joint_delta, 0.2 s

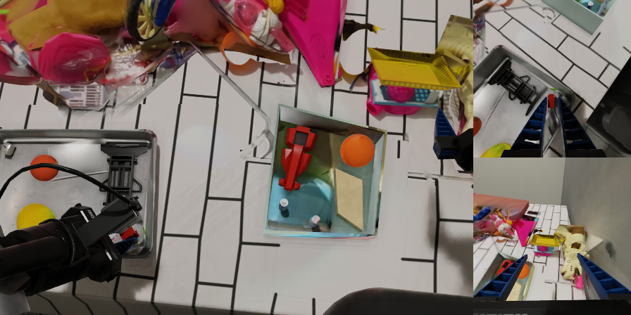R joints -5 -16 -4 -137 165 -78 93, 438 -230 236, 80 10 -59, 13 -99 1, 101. L joints -19 92 -70 -120 39 6 76, 242 281 60, 36 -42 -84, -76 -65 0, 21. Camera 125 85 1005, 27 3 -96, 10 -100 0

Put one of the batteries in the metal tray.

L487544504458519505492511
